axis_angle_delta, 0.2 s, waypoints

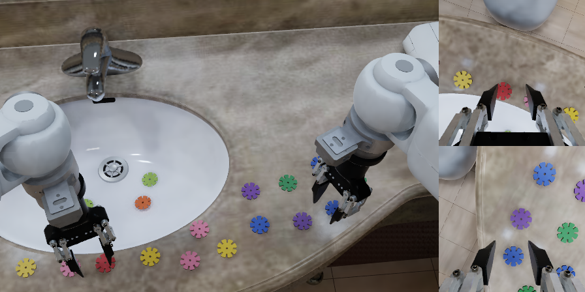R 513 -243 38, -7 16 -98, 89 46 1, 45. L 448 133 32, -25 -10 -96, -34 94 -1, 45. Camera 82 -33 963, 52 -4 -85, -8 -100 0

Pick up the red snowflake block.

right position: -0.2 0.1 -0.6; rotation: -0.74 0.66 -0.14 0.3; gripper: 4.4
left position: 0.2 0.3 -0.3; rotation: 0.89 -0.19 -0.42 0.3; gripper: 4.4
